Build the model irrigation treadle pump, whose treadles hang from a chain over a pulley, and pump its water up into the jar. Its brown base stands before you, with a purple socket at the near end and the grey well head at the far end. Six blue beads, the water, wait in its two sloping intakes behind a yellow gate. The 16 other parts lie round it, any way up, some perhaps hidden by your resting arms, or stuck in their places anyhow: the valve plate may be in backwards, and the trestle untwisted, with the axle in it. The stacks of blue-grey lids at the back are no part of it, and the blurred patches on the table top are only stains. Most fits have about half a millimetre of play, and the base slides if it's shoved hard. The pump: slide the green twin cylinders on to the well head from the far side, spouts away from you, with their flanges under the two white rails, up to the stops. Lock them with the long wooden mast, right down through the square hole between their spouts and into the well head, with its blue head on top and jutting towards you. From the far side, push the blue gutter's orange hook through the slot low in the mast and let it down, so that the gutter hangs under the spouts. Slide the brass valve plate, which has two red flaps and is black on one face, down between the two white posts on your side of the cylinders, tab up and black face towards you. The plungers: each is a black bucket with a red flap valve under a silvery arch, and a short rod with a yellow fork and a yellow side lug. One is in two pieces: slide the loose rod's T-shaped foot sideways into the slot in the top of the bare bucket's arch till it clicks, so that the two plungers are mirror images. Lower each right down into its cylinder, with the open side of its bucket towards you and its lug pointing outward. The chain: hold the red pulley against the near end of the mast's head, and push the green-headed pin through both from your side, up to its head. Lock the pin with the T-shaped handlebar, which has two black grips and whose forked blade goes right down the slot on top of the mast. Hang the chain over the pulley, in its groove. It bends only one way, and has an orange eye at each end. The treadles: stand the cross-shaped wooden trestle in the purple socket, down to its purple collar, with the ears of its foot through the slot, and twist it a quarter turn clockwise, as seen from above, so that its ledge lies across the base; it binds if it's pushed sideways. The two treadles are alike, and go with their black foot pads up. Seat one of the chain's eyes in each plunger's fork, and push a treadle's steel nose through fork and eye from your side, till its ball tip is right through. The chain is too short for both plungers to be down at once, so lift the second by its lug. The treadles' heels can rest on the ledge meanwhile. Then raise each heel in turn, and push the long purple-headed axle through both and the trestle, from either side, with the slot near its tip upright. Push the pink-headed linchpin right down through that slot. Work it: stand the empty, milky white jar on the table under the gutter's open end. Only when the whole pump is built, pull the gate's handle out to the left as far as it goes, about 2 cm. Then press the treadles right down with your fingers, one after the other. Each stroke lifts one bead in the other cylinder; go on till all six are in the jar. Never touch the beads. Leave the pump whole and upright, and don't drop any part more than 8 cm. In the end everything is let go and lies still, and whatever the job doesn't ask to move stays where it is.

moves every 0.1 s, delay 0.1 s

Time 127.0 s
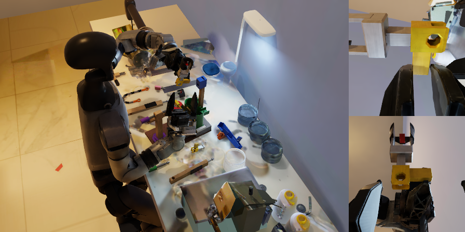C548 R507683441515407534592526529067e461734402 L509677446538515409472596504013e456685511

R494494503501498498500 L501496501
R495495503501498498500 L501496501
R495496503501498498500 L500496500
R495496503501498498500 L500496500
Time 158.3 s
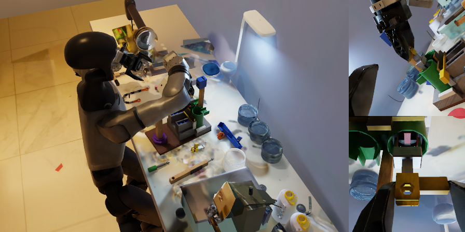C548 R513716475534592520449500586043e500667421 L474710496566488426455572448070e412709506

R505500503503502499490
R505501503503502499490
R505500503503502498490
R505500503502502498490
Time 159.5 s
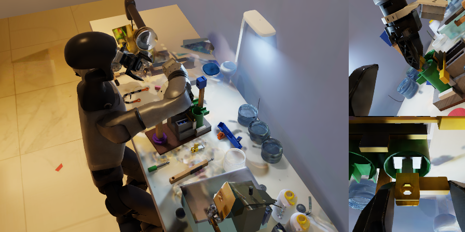C548 R513724475534592520449500586043e501670422 L474710496566488426455572448070e412709506

R506500503503502499490
R505501504503502498490
R505500504502502498490
R505498504502502498490
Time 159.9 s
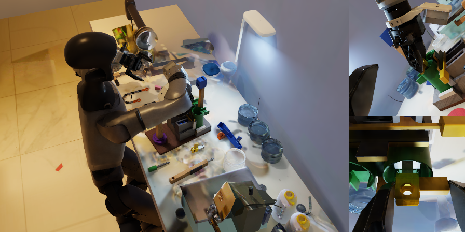C548 R513726475534592520449500586043e501672422 L474710496566488426455572448070e412709506

R500500500500500500490
hold
R500499500
hold
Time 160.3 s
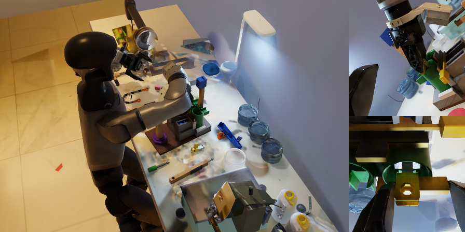C548 R513726475534592520449500586043e501672422 L474710496566488426455572448070e412709506

R502498501
R501498501500500500518
R501499501500500500518
R501498501501501500515
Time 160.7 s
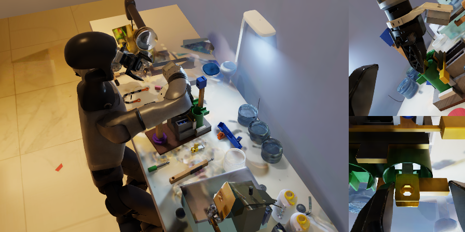C548 R512727475534592520448501585051e501672422 L474710496566488426455572448070e412709506

R503495503
R504495503502502499500
R504495503502502499500
R504495503502502499500
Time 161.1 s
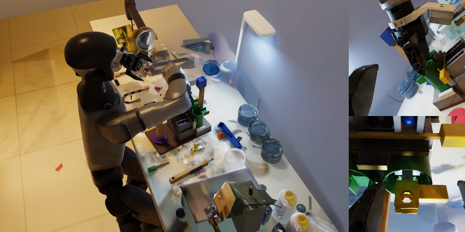C548 R512727475533592519447501585060e501672422 L474710496566488426455572448070e412709506

R502487501502502499500
R499479499502502499500
R495472499503502500500
R493471499503502500500
R496479501503502500500
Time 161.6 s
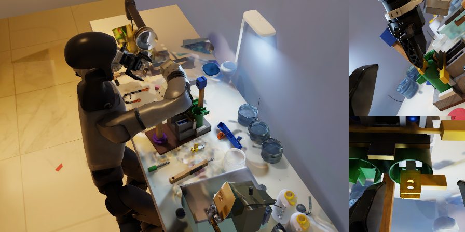C548 R510722473534592519447502585060e501669421 L474710496566488426455572448070e412709506

R499487503503502500500
R502492504503502500500
R503492504503502500500
R503492504503502499500
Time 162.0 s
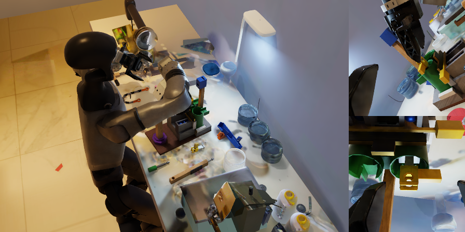C548 R509720473533592519447502585060e501667420 L474710496566488426455572448070e412709506

R503492504503502499500
R504493504503502499500
R504492504503502499500
R504492504503501499500
R504492504503502499500
R504492504503502499500
R504492504503502499500
R504493504503502499500
R504492504503502499500
R504492504503502499500
R504493504503502499500
R504493504503502499500
R504492504503502499500
R504492504503501499500
R504493504
R504493504503502499500
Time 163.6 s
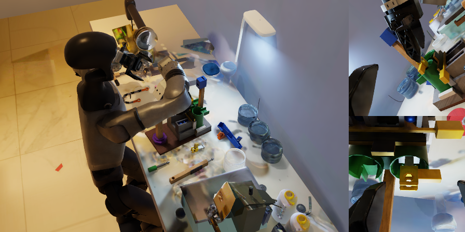C548 R509720473533592519447502585060e501667420 L474710496566488426455572448070e412709506

R504493504503502499500
R504493504503502499500
R503493504503502499500
R503493504
R503493503503502501500e500500498
R501495501504503505500e503503494
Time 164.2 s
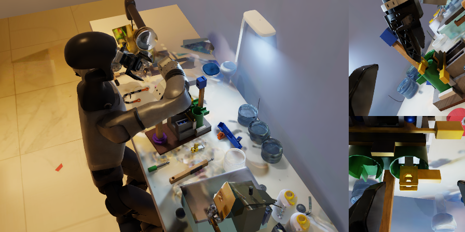C548 R509720473533592519448502585060e501668419 L474710496566488426455572448070e412709506

R498498498506504511500e506508488
R495501495508506516500e508513482
R491501493511508521500e509517476
R489499491513509524500e509521470
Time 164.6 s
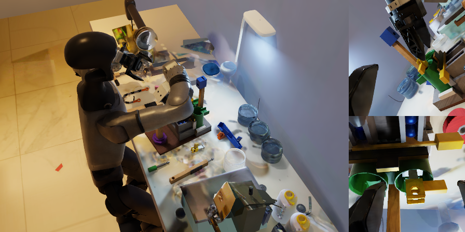C548 R507722470520596521453491588060e503672414 L474710496566488426455572448070e412709506

R489496488515510526500e507524465
R491493486517511527500e503525461
R493489483518513526500e498525458
R496486480518514524500e493523456
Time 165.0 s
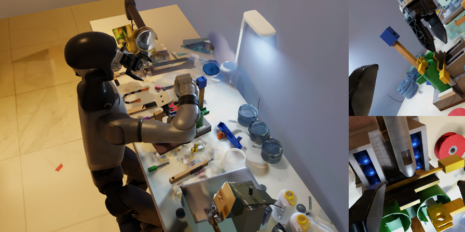C548 R504725462492594533474466590060e505681401 L474710496566488426455572448070e412709506

R498484477517515522500e487520456
R500482474516516519500e482516456
R501482472515516516500e478511458
R502481471513515512500e475506460
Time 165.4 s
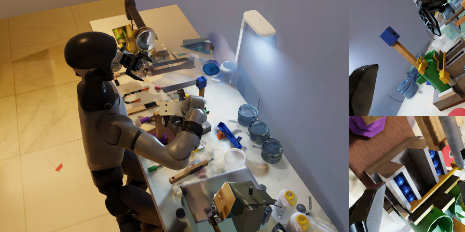C548 R502724451475582551506449586060e500689385 L474710496566488426455572448070e412709506

R501481471511514509500e474500465
R499482473509513506500e474496470
R498483476506511505500e475492475
R497484480504509503500e478490481
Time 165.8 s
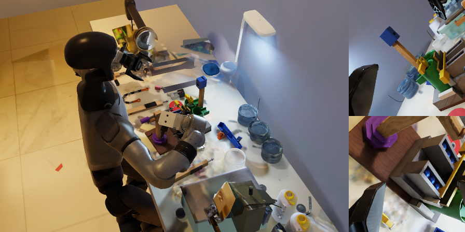C548 R501722439474574562529445578060e491690372 L474710496566488426455572448070e412709506

R498485483503507502500e482488485
R498487487502505501500e485489489
R499489491502504500500e489491493
R500491495502503500500e493494496
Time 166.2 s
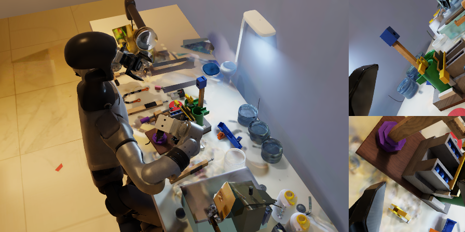C548 R499719432475572564537446575060e485687366 L474710496566488426455572448070e412709506

R502493498e497496498
R504494500
R504496500
R504496500
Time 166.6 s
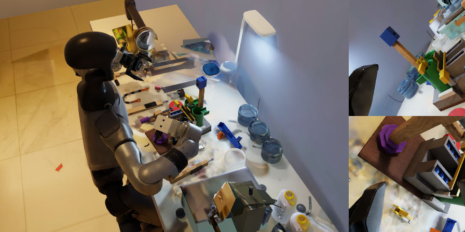C548 R499718432475572565538445575060e483685365 L474710496566488426455572448070e412709506

R504496500
R504496500
R504496500
R504496500
R504497499
R504497499
R504498499
R503498499
R503498499
R503498499
R503498500
R503498500
R503498500
R503498500
R503499500
R503499499
R502499499
R502499499
R502499500
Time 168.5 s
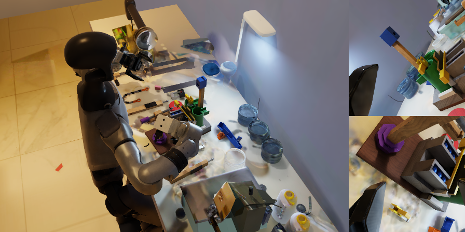C548 R499718432476571566538445574060e483685365 L474710496566488426455572448070e412709506

R502499500
R502499500
R502499500
R501499500e500501500
R498498500503501504500e499503499
R495498501506502509500e497507498
R492496501510503514500e495512497
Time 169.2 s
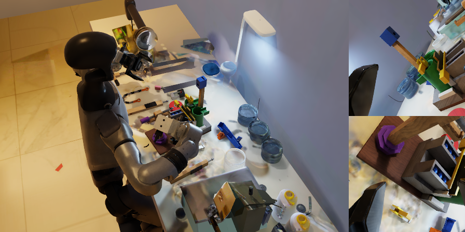C548 R498718432474570567540445573060e483686365 L474710496566488426455572448070e412709506

R492493500513505517500e493515496
R493490498516506519500e489517495
R496486495518508520500e486518494
R500485492520511520500e482518493
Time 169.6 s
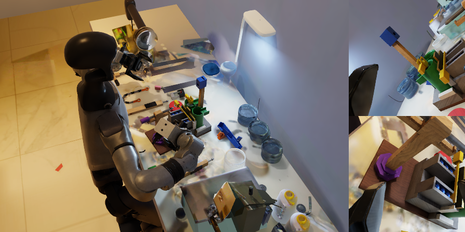C548 R494717431464551578558446561060e479692363 L474710496566488426455572448070e412709506

R504483487521515520500e477517492
R508483481521517518500e473515492
R511483476521520516500e471512493
R513485471519521513500e470509494
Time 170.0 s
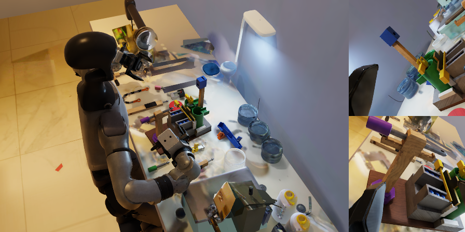C548 R495713426471521594581454535060e471698361 L474710496566488426455572448070e412709506

R514487467517522511500e470505495
R513489465514522508500e471503496
R511492465512521506500e474500497
R508493468509518504500e478498498
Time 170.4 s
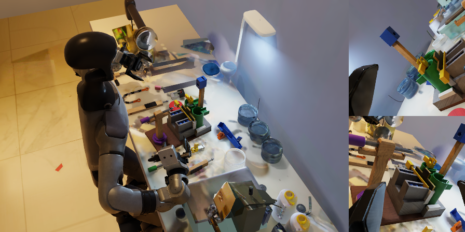C548 R499710415497499600593464503060e460700359 L474710496566488426455572448070e412709506

R505495474506514503500e483497499
R503497483503509501500e489498499
R501498491501504500500e495499500
R500499496
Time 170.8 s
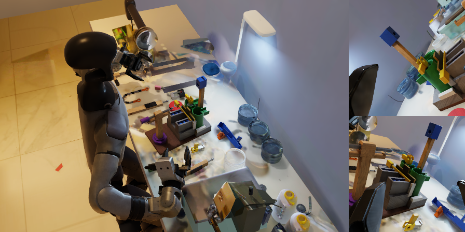C548 R501708407512492599593467486060e454700358 L474710496566488426455572448070e412709506

R500500498
hold
R499502499
R499502499
R499502499
R499502499
R499502499
hold
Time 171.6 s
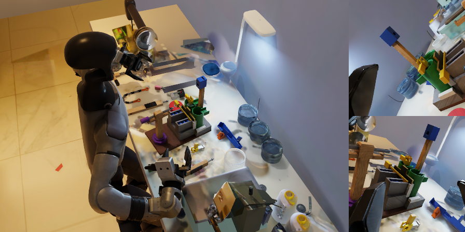C548 R501708406513492599593467485060e454700358 L474710496566488426455572448070e412709506

hold
hold
hold
L501500490503503501500
L503500479505506501500
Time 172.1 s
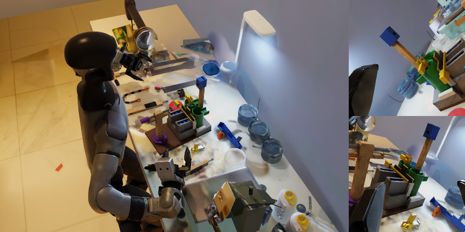C548 R501708406513492599593467485060e454700358 L474709496566488426455572448070e412709506

L504502466510510502500
L505504460512512502500
L503504471510509502500
L503506471511510502500
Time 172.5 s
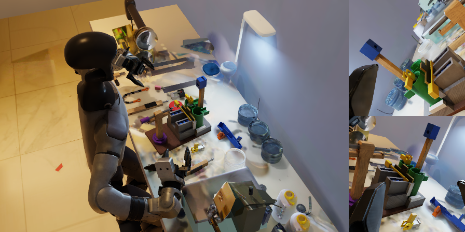C548 R501708406513492599593467485060e454700358 L475710485558497419448576460070e412707507

L504507467514512502500
L504510463517514502495
L503513465518514502495
L502515470519513502494
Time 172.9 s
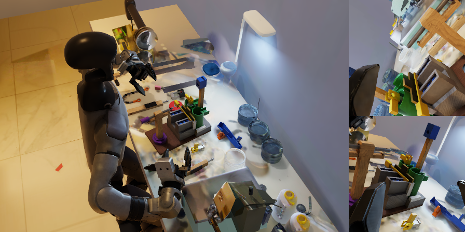C548 R501708406513492599593467485060e454700358 L477712474545513412443580482067e415707509

L502516474519513502500
L501518479519512502495
L501519483519512502500
L501521488520511502494
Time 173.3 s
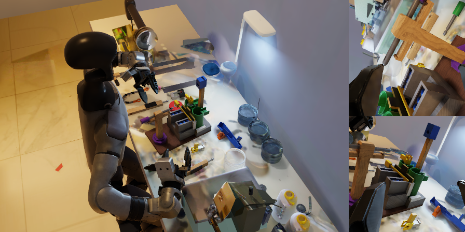C548 R501708406513492599593467485060e454700358 L478717465531534411441580511060e422706511

L502521492520511502500
L502521497521510501500
L502521500521509501500
L503521505521509500495
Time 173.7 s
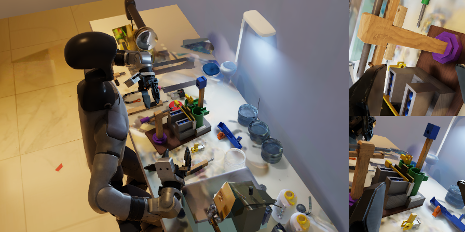C548 R501708406513492599593467485060e454700358 L480724463519556420444574538055e430706513

L504520509520509499495
L506520514521508499495
L507520518521507498500
L509519522521507498500
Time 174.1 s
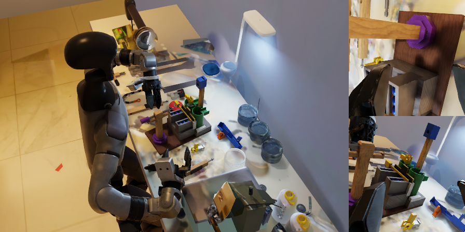C548 R501708406513492599593467485060e454700358 L481730466512575435451561562049e436705513

L510517525521507497500e515489502
L512516529522506497500e514485503
L511516532523506497500
L512515534522505497500
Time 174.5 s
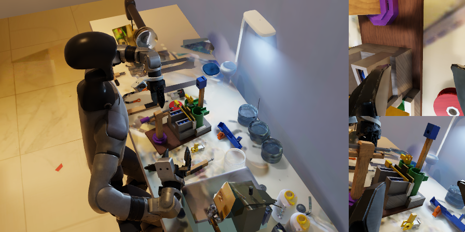C548 R501708406513492599593467485060e454700358 L484736475511589456459544580048e441702514

L514512537522505496500
L516509539522505495500e510488501
L516506538520504494500e509486501
L510505529515503496500
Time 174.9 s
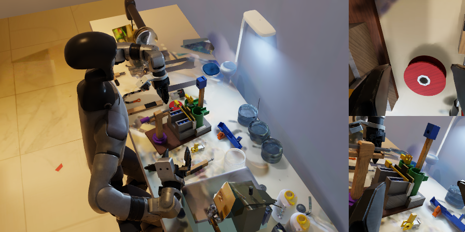C548 R501708406513492599593467485060e454700358 L489740488514597480466523591048e444699514

L508504524512502497500
L510501523511502497500
L511500522510502496500
L510499517508501497500
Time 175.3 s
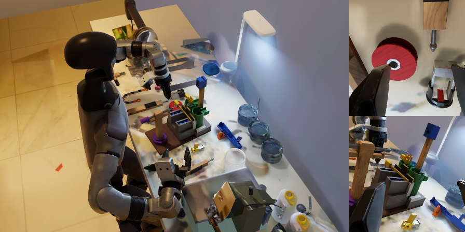C548 R501708406513492599593467485060e454700358 L491742496516599495469510595048e446697514

L509498514507501497500e504492500
L509497511505501497500e503491500
L506499510504501498500
L505500509503500498500
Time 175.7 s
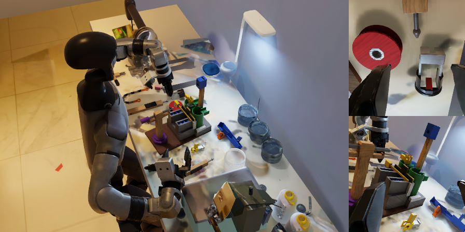C548 R501708406513492599593467485060e454700358 L493742501518598501471504596048e447696514

L505498509504500498500
L506497508504500498500
L506497508503500498500
L506497506503500497500
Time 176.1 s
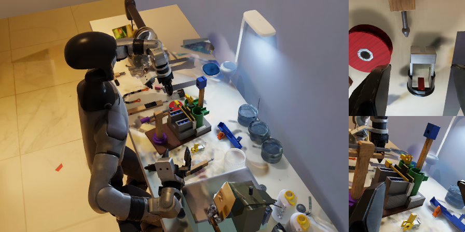C548 R501708406513492599593467485060e454700358 L493743504518598505471501596048e447696514

L506496503502500497500
L506496501
L505496501
L505496501
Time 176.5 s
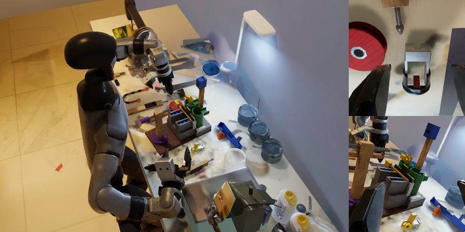C548 R501708406513492599593467485060e454700358 L494743505519598506471499596048e447696514

L505496500
L505496500
L505496500
L505496500
L505496500
L505496500
L504497500
L503498501
L501499501
hold
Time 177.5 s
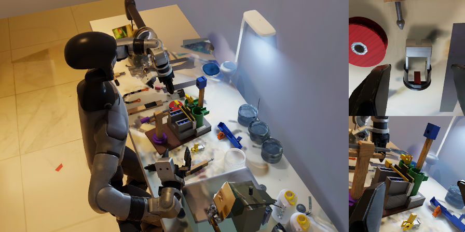C548 R501708406513492599593467485060e454700358 L494743505520598507471499596048e447696514

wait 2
L502507501499500500500
L503514501498500500500
L503514502
L503512502
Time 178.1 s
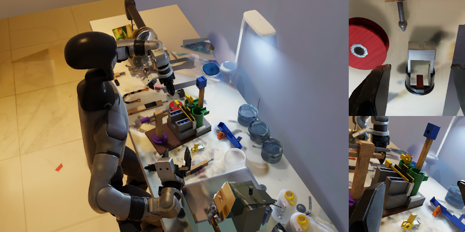C548 R501708406513492599593467485060e454700358 L495745505520598505471501596048e448697513

L503511501
L502511501
L501507501
L501506501
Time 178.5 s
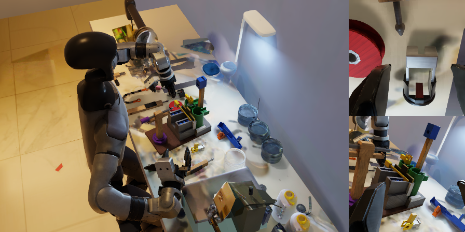C548 R501708406513492599593467485060e454700358 L496749505520598505471501596048e448700513

L501506500
L501507500
L500507500
L500507500
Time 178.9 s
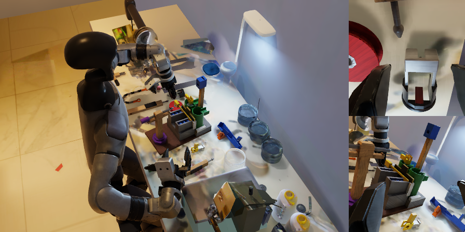C548 R501708406513492599593467485060e454700358 L497751505520598505471501596048e449701512

L501505500
L501503500499500500460
L500502500499500500460
L500501500500500500467
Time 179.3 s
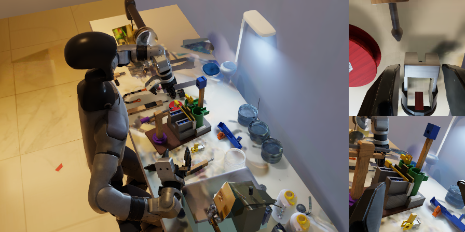C548 R501708406513492599593467485060e454700358 L497752505520598505471502596030e449701512

L499501500500500501473
L499501499500500501473
L499501499500500501473
L499501498
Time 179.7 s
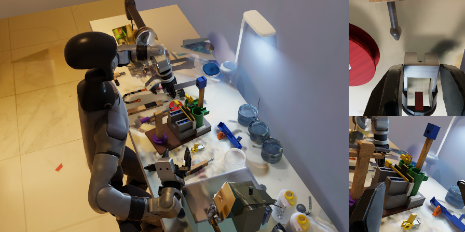C548 R501708406513492599593467485060e454700358 L497752506520598505470501596028e449701512

L500501498
L499501498
L499501498
L499501498
L499501498
L499501498
L499501498
L499501498
R500501500499503502500 L499495498
R501501500498506504500 L499489498
